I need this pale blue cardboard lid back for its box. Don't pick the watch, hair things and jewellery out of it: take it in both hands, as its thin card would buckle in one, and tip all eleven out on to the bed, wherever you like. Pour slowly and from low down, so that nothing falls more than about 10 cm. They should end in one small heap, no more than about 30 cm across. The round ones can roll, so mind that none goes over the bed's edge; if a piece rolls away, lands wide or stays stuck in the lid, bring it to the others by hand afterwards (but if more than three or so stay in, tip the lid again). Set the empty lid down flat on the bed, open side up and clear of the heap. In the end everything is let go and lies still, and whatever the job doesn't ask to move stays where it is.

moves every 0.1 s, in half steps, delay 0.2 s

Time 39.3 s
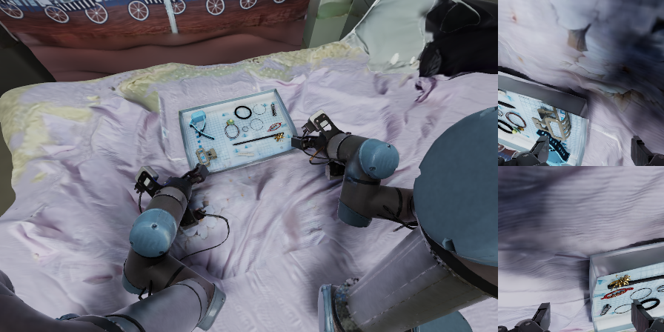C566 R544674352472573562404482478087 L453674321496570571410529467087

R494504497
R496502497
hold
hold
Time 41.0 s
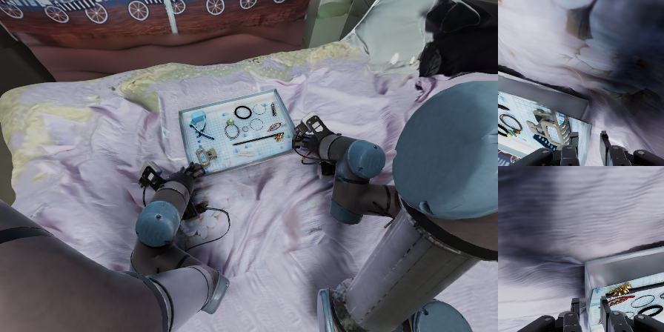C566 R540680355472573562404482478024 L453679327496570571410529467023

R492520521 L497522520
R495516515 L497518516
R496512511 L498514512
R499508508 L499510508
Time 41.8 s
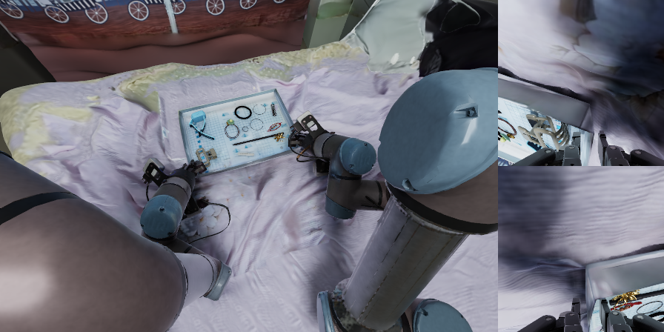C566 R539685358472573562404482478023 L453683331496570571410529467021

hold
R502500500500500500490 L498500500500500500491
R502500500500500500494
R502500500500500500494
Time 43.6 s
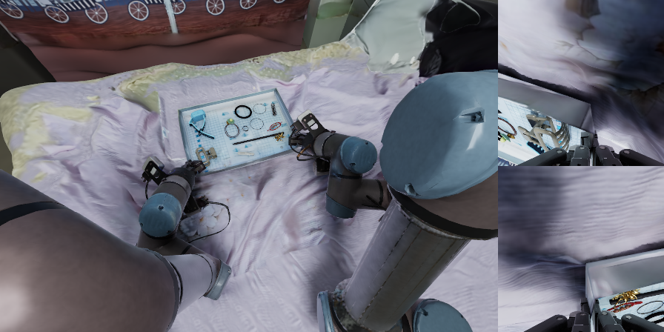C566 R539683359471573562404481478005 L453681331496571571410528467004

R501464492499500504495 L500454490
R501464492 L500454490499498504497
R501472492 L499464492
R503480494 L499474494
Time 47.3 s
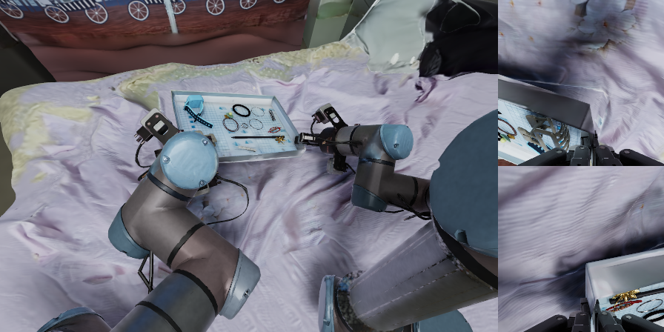C566 R538676349447573544416448486005 L458642325471581552407490464004

R498496486492500511494 L513458494494498511497
R498496486492498511494 L515454493492498513497
R498496487492498511494 L513460494494498511497
R498496486492498511494 L514458492494498511497
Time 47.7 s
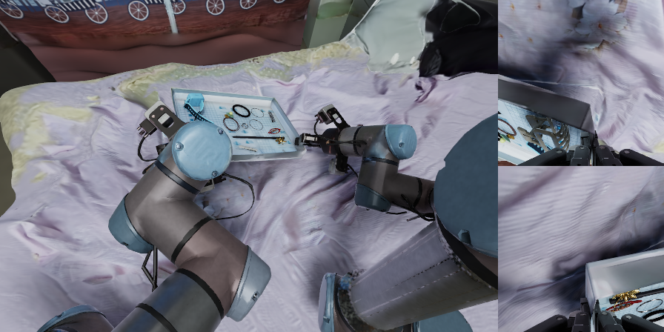C566 R538675348444572541418444487005 L460637324467581549408485464004

R498496486492498511494 L515458493494498511497
R498496486492498511494 L515454493492498511497
R498496487494500511494 L513460494494498511497
R496496487494500511494 L515458494494498511497
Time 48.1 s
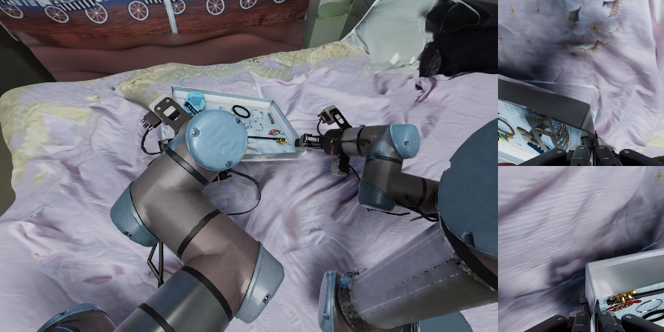C566 R538675346441571539421440488005 L462633323464581547409480464004

R496496487494500511494 L515460494494498511497
R496496485494498511494 L515460494494498511497
R498496487494498511494 L515462494494498511497
R498496487494498509494 L515464494494498511497
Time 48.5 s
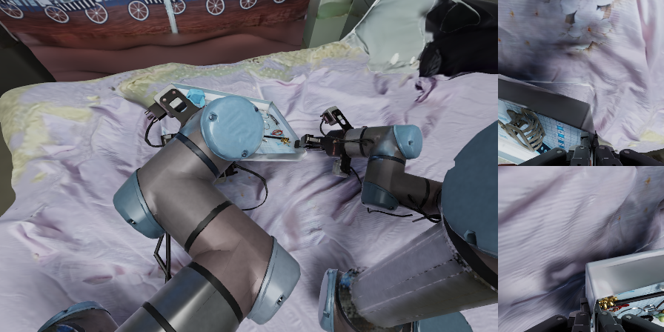C566 R537675345437569536424436490005 L464628322459580544411474464004

R498496487494498509494 L513466494494498509497
R498496489495498507494 L513468496494498509497
R498496489495498507494 L511470496494498509497
R498496489495498507494 L511472496495500507497
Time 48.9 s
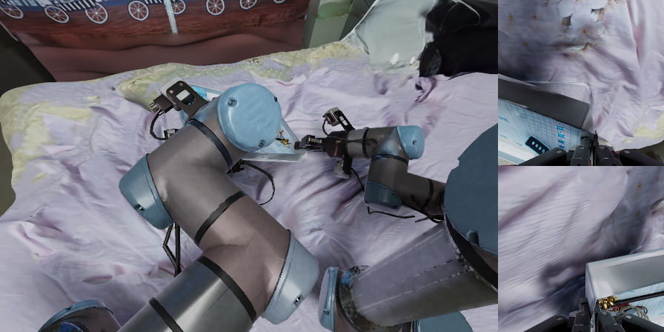C566 R537674343434567534427432491005 L466623322455580541412469464004

R497496491495500505494 L509476497497500508497
R499496494 L509480497497500506497
R499496496497500504494 L507482497
R499498496 L507482497497498506497
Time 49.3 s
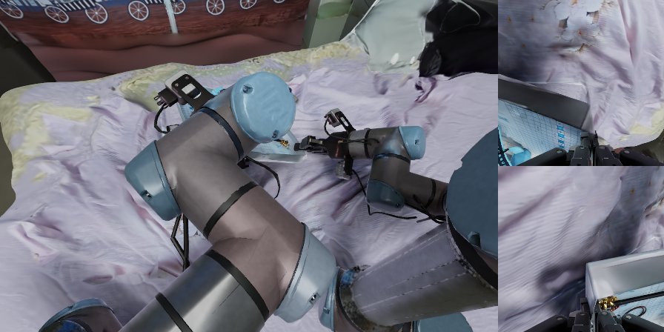C566 R536674342431565532429430492005 L467621321453579539413466464004

R499498496497500504494 L507484497
R499498496 L507484497
R499498496497500504494 L506486499
R499498496 L504486499499500504497
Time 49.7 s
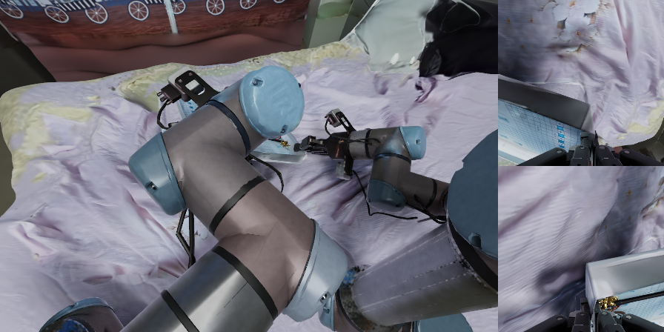C566 R536674341430565531430428493005 L468619321451579538414464464004

R499498496499498504494 L504488499
R499498496 L504488499
R499498496 L504488499499500504497
R500498498500500502494 L504488499
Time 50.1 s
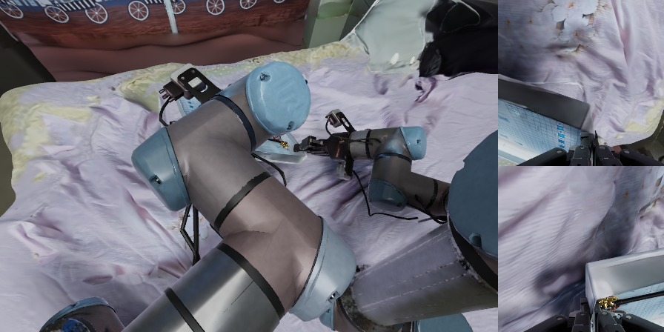C566 R536674341429564530432427493005 L469617321450578537415462464004

R500498498 L504490499
R500498498498500502494 L504490499
R499498496 L502490498497500504497
R499498496 L502490498
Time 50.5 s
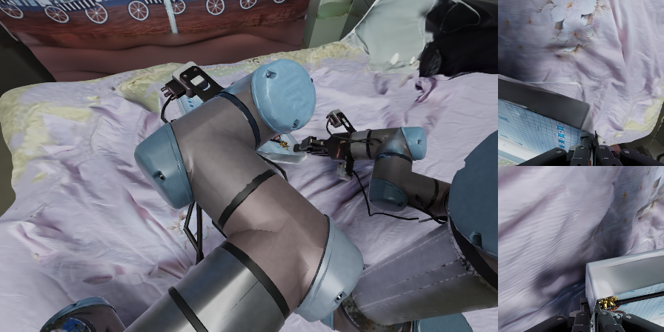C566 R536673340428563530432427493005 L469616321449578537415461464004

R498498498498500502494 L502490498
R500498498 L504490499
R500498498500500502494 L504490499
L502492498
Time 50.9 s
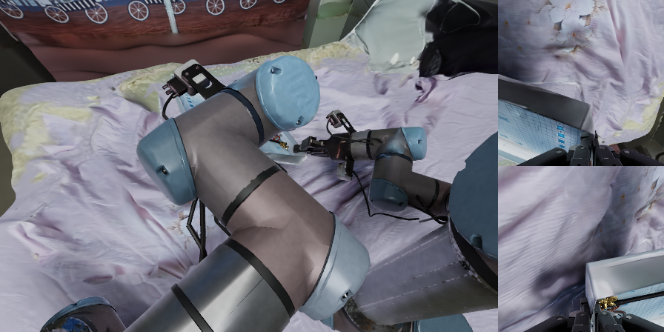C566 R535673340428563529433426494005 L469615321448578536416460465004

L502494500
L500496500
hold
hold
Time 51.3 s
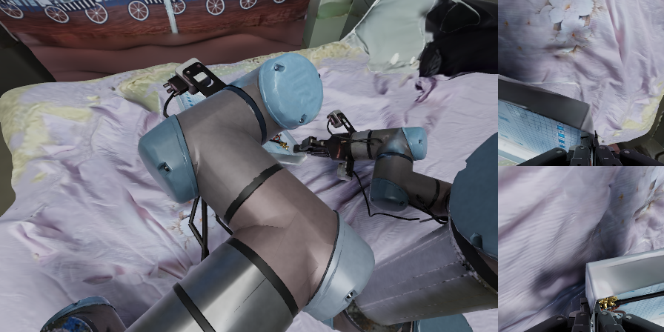C566 R535673340427562529434426494005 L470615321448577536416459465004

R504496489498498498494 L498502487498498498497
R508492479497498493494 L494506477499496494497
R511488469496496489494 L492510466497496491497
R512486464496496487494 L489512458496494487497
R513484460496496485494 L490514454496494487497
R513484458496494485494 L490514452496494485497
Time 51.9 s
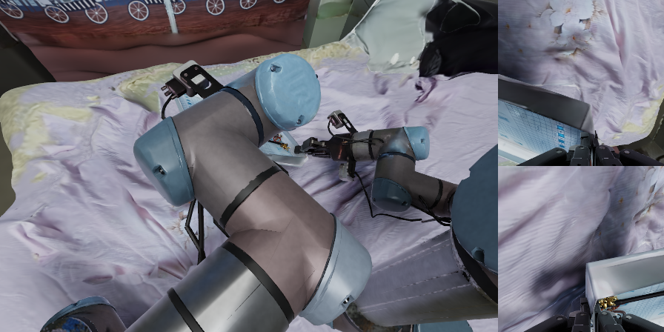C566 R536672338428564528432427494005 L469615319449579535415461464004

R514484456496494485494 L488516451496494485497
R512488464498496487494 L490512462498496487497
R512488464496496487494 L490514462496496487497
R510486463496496487494 L490514462496496487497
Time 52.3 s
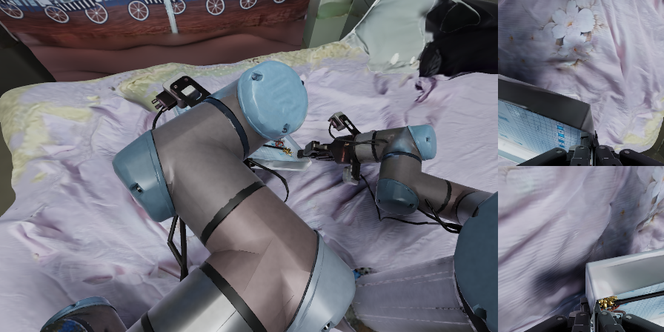C566 R538670333432569525428431494005 L468617313453582532414465463004

R511484461496496487494 L489516458496496487497
R511484457496496485494 L490516454496496485497
R512482455496496485494 L490516454496496485497
R514482456494496485494 L490518452494496485497
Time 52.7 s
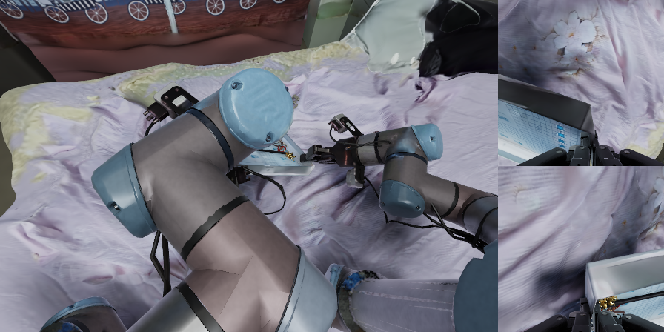C566 R539669330435572523425434493005 L468618309456585531413469462004

R514482456494496485494 L490518452494496485497
R510486463496496487494 L491514460496496487497
R508486463496496487494 L491514460496496489497
R508484463494496487494 L489514460494496487497
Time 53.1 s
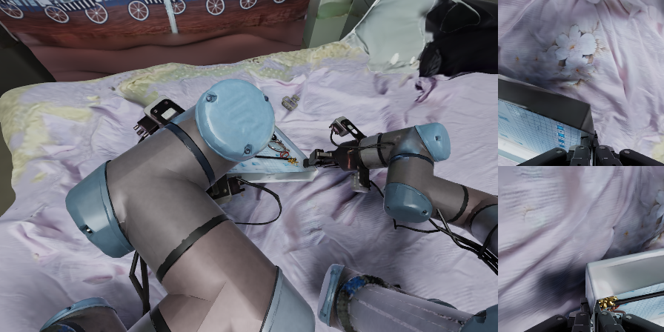C566 R541667324439577521421439493005 L466621303462588528412474461004

R507482459494496485494 L489514458492496486497
R507480457493496485494 L487516455493494485497
R509478457493496485494 L487516455493494485497
R509478457493494485494 L488516453493494485497
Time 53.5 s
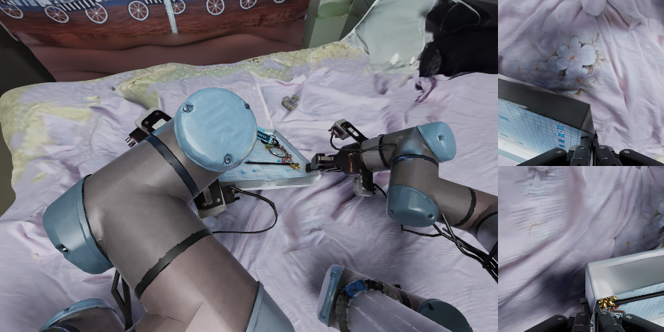C566 R542665319443580518418443494005 L465622299466591526411478460004

R509480461493496485494 L489516458492496486497
R507478461493496485494 L489514458490496486497
R507478461491496484494 L489514458490496486497
R507476459491496484494 L487514455489496484497
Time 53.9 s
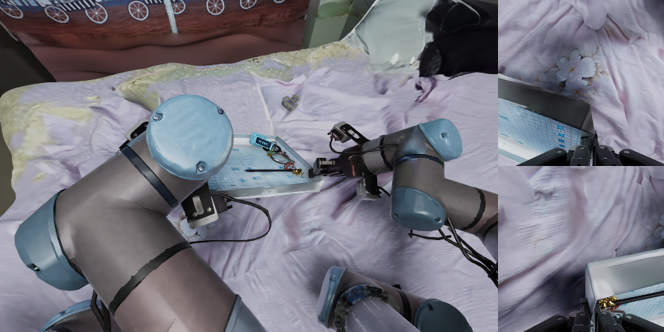C566 R543662314448584514415448494005 L464624294471593522411482459004

R507476457489494482494 L488514453489496484497
R505474456489494482494 L488516453489496484497
R505474456489494482494 L488516453489496484497
R504478464492496486494 L490512462490496488497
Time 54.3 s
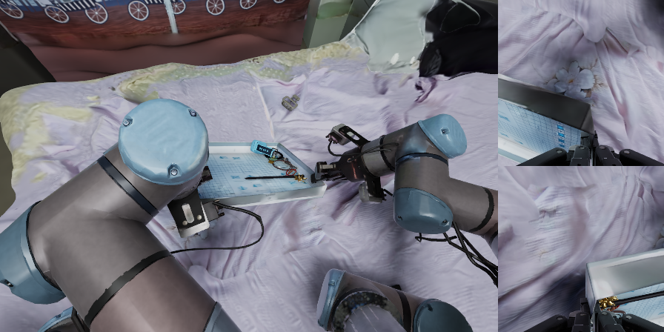C566 R544660309453588509412454494005 L463626289477596517410486458004

R504476466490496486494 L490510464488496486497
R503474468488496486494 L490508466486494485497
R503470468485496483494 L490506464484494485497
R504466466483494483494 L488506463483494483497
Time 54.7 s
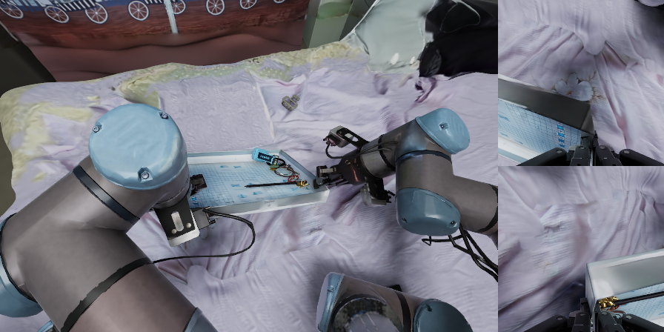C566 R544657305459591504409459494005 L462627284483598513410490457004

R503466470485494483494 L490504466484494485497
R502462476483494483494 L491498472480494484497
R501458482479494482494 L489490480478494484497
R500454488476492484494 L490484486474494483497
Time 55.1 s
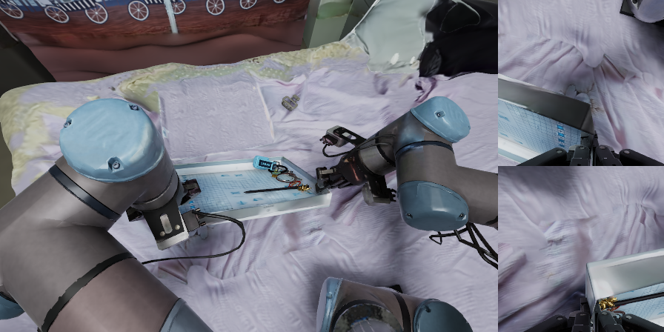C566 R544654301465594497407465495005 L461628280489599506411493455004

R501458492476494484494 L492484488474494485497
R501456496474492483494 L491482492472494485497
R500454498472492483494 L491480494470492485497
R498452500470492483494 L490478496468492484497
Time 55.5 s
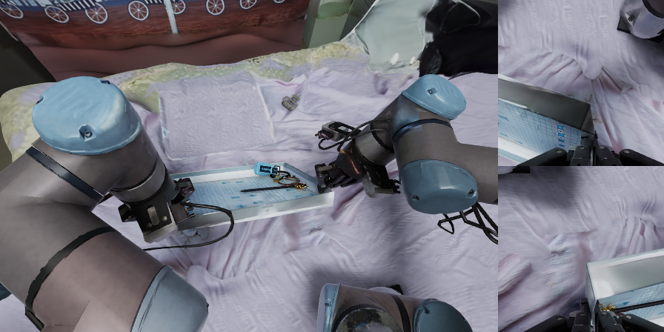C566 R545649299471595487405470495005 L460627278496600496412494454004

R498460500474494485494 L492482497474494487497
R496466510470494485494 L491484507470492487497
R497470518466492484494 L489488514466492486497
R496472526460492485494 L490488525460492485497
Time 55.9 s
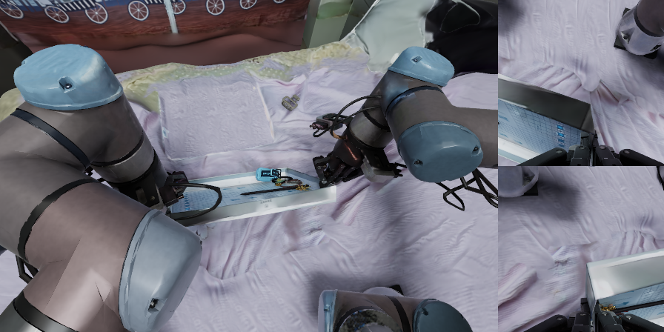C566 R544643298478594475403476496005 L459624278502599484413494452004

R494474534456492484494 L488490532456492484497
R492476535454492484494 L488490536454492484497
R491476539452490482494 L485490538452492484497
R491478541454490482494 L485490540452492484497
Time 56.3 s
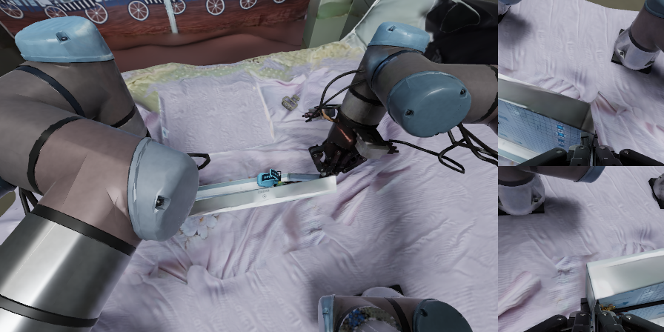C566 R544640300484591462402481496005 L458623280508595471414492450004

R491480541454492484494 L487490540454492484497
R494484535464492488494 L488492534462492487497
R494488535466494488494 L490492535465494490497
R492490537467494490494 L490494537465494490497
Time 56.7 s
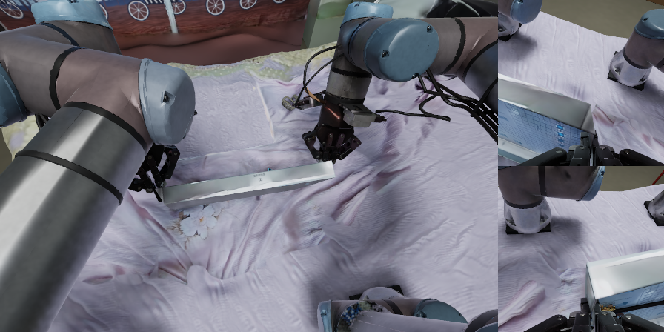C566 R543637306492581443401487495005 L456622285516586451415487449004

R492492537469494491494 L490494537467494492497
R491494539467494490494 L489496539467494492497
R491494541467494490494 L487496540465494492497
R492496535471496491494 L490496535471496493497
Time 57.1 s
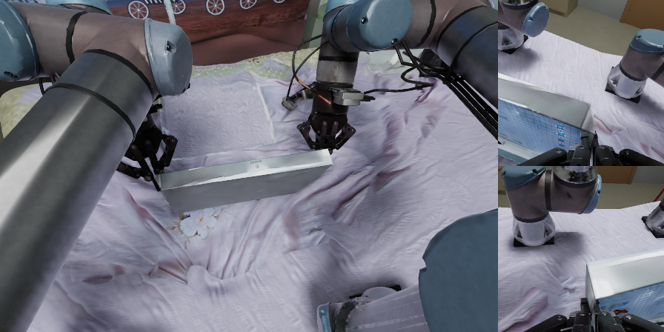C566 R542636310497573431401490495005 L455621290521577440415484449004

R492500535471496491494 L488500534471496493497
R490504535471496491494 L488504536471496493497
R491504529477496492494 L489504529477496494497
R491506531475496492494 L489506531475496494497
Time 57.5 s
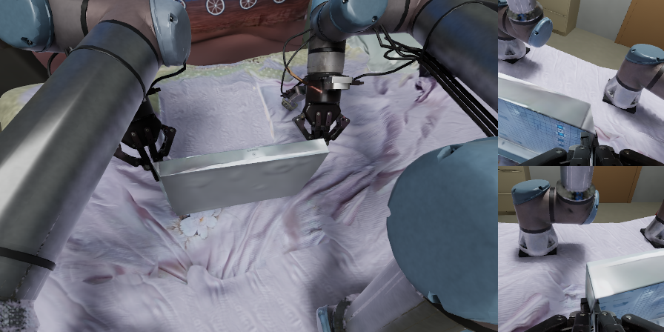C566 R541635314500563422400493494005 L454621294525568431416480450004

R490508533475496494494 L488506532475496494497
R491506527479496494494 L489506527479498494497
R491508529477496494494 L489506531477498494497
R491508531475496494494 L486508532475496494497
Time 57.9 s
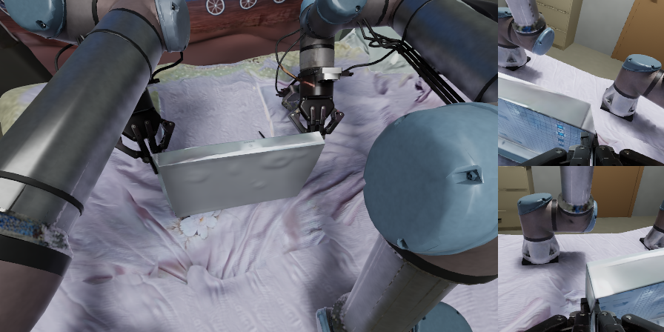C566 R539636318503554416400495493005 L453622298528559425416477451004

R491506527479496494494 L489506527479498494497
R491508529477496494494 L489508529475496494497
R491510529475494494494 L489508529473496493497
R492510523479496494494 L490508523477498494497
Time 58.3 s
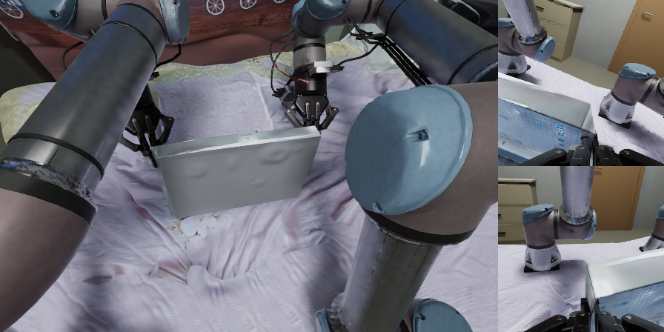C566 R538637321505546411400497492005 L452623302530551419416474452004

R492512523477496494494 L490508523477496494497
R492512521477496494494 L490508523475496494497
R493512519479496494494 L491508519478498496497
R493512519479496494494 L491508519478498496497
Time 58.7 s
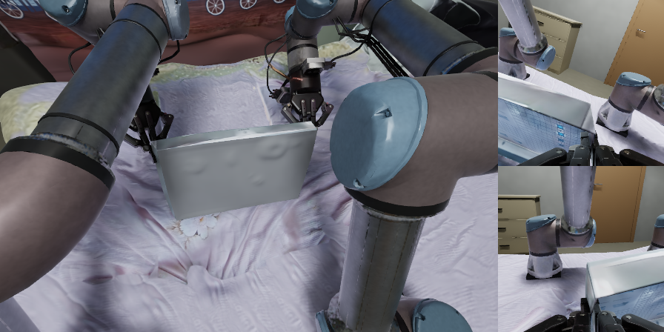C566 R537638324508536407400498491005 L450624305533542415416472454004

R493512517479496494494 L491508519478498496497
R493510517479496494494 L491508517478498496497
R496508513483496495494 L493506515483498495497
R496510511483496495494 L494508511483498495497
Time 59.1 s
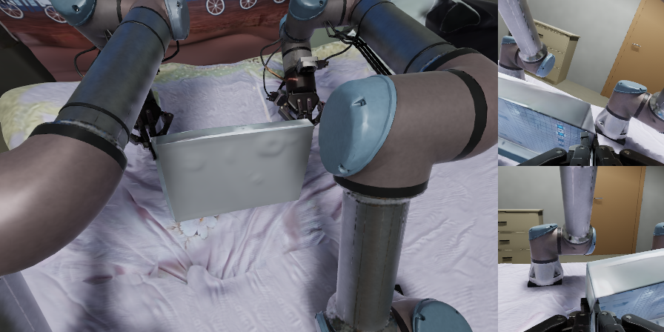C566 R536639327510528404401499490005 L449625307534533412416469456004

R496510510483496495494 L494508509483498495497
R495512507483496495494 L492508509482498497497
R495512507483496495494 L493508507482498497497
R497512504485496495494 L493508505484498497497
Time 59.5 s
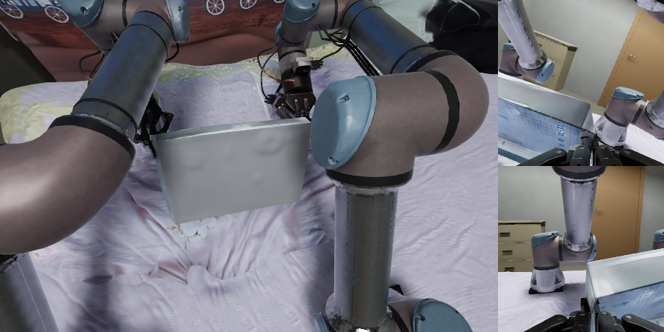C566 R536640328511520403401500489005 L449626309536526410416467457004

R498512502487496496494 L496508501484498497497
R498512500487498496494 L496508499486498498497
R498510498489498496494 L496508499486498498497
R498510498488498498494 L496506497488498498497
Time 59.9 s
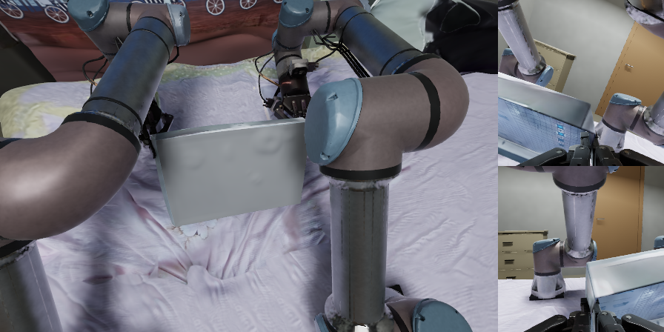C566 R535641329513513402401501488005 L448627310537519409416465459004

R498510498490498498494 L496506497488498498497
R498508498492498499494 L496504497490498498497
R500508498492498499494 L498504498492500499497
R500508500492498499494 L498504498492500499497
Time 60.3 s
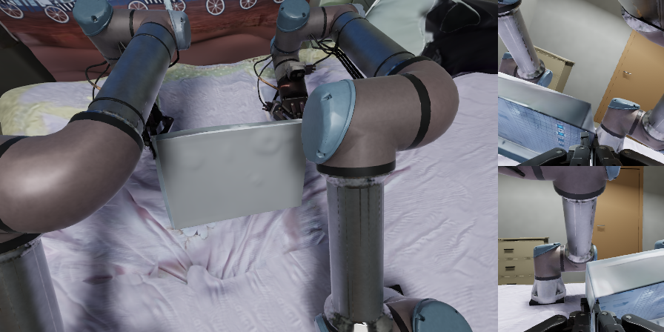C566 R535642328513508401401502487005 L448629310538514408416464460004

R500508500492498499494 L498504498492500497497
R498508498490498496494 L496506499492500497497
R498508498490498496494 L496506499490498496497
R498508498490498496494 L496506499490498498497
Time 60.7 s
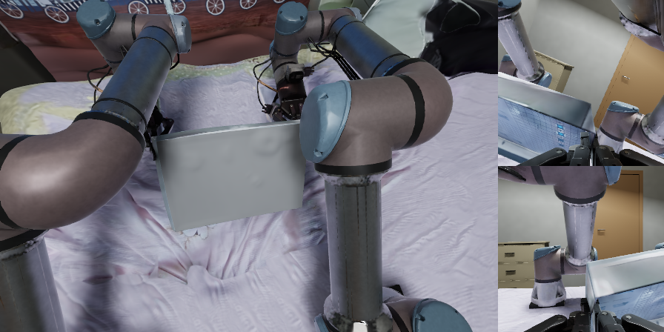C566 R535643328513505401401502487005 L448629309538510408416464461004

R498508498490496496494 L496506497490498498497
R500508498492496499494 L498504498490498498497
R500508498494498499494 L498502498494500499497
R500506500
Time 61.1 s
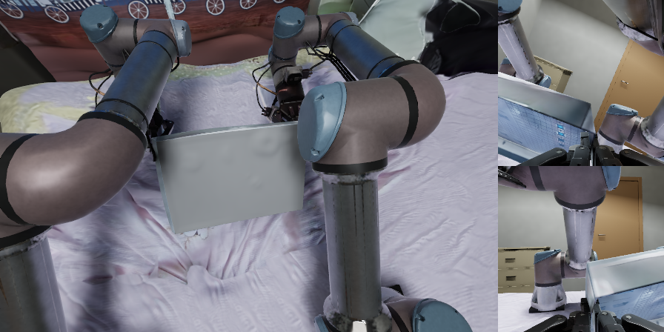C566 R534644328514500401401502486005 L447630309539507408416463461004

R500504500
hold
hold
hold
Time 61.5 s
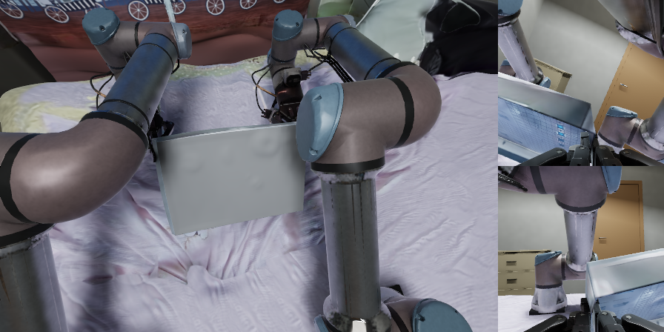C566 R534644328514498401401502486005 L447631309539505408415463462004

hold
R501492494504500501494 L499490494502502500497
R504482489508500499494 L500482486506502501497
R505472483512500500494 L503474480510502500497
R506464477514500500494 L504468474514502500497
R508462475516500501494 L505466472516502501497
R508460475516502501494 L505464472516502501497
R508460475518502501494 L505464472518502501497
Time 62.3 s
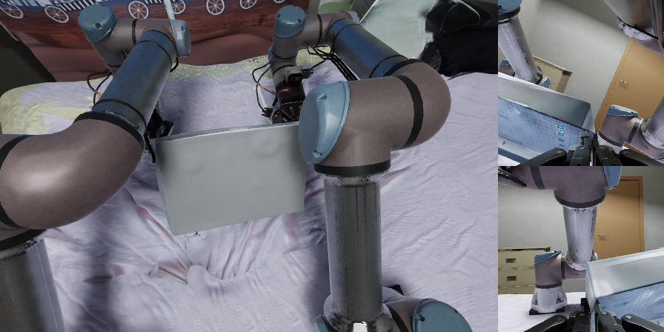C566 R535642327514501401401503486005 L448629308539507408415464461004

R508466479514502500494 L504470476514502502497
R508466479516502501494 L504470476514502502497
R508466479516500501494 L504470476514502502497
R508464477518500501494 L504468474516504503497
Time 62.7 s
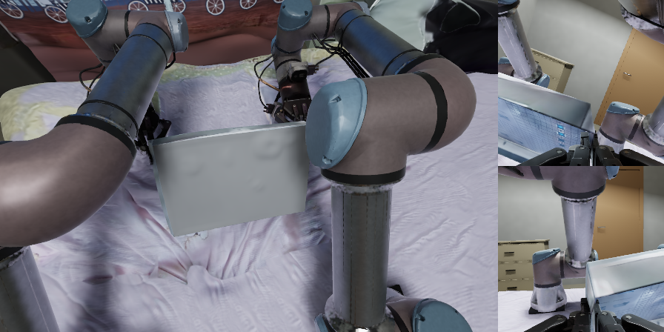C566 R535637323513508401401503487005 L448625305539514409415466459004

R508462477518500501494 L507466473518504501497
R508460475518502501494 L507464471520504501497
R508460475520502501495 L507464471520504501497
R508466479516502501495 L504468474518502503497
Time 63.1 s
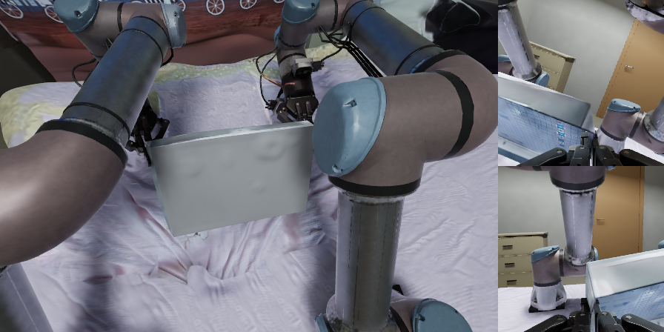C566 R536633321513515402401503488005 L449621302538520410415468458003

R508466477522502502495 L505470472520502503497
R508466477524502502495 L505472472524502504497
R508464475530502503495 L505470470528504505497
R508466477530502503495 L505472472528504505497
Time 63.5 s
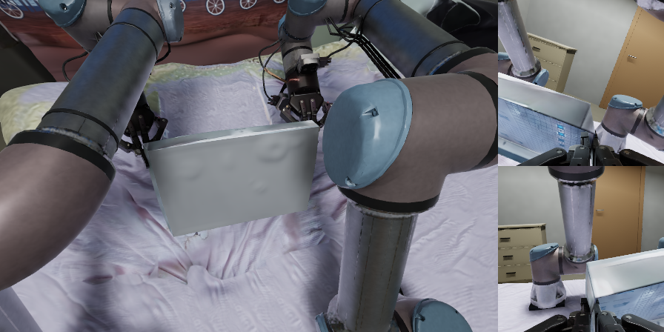C566 R537629318512522403401504489005 L450618299537527411415471456003

R508466477532502503495 L505472472530504505497
R508464477532502503495 L505472470532504505497
R508464475534502504495 L505472470534504504497
R508468479532502503495 L505474472532504503497
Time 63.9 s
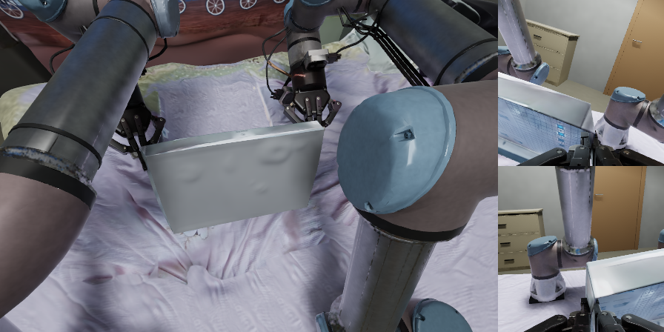C566 R538624315510534407401503490005 L450615296535538415415475454003

R507466481538502504495 L504476474538504504497
R507466483546504506495 L506476475545504508497
R505478497554502507495 L504488489553504509497
R502490513559502508495 L500498500557502512497
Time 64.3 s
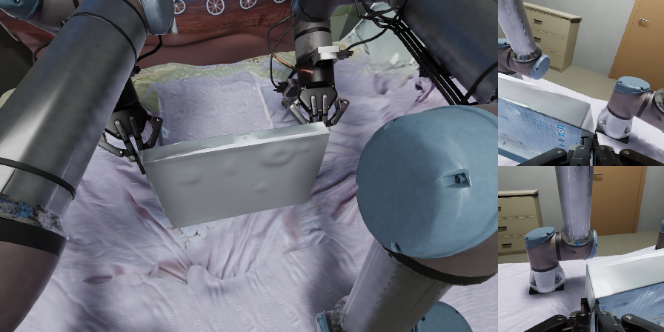C566 R538620313509545411400503491005 L451612293534549420415480452003

R498500526561502510495 L498510512561502512497
R496508534563502511495 L497516520561502512497
R495512542563502511495 L496522526563502513497
R494514546563502513495 L495524530563502513497
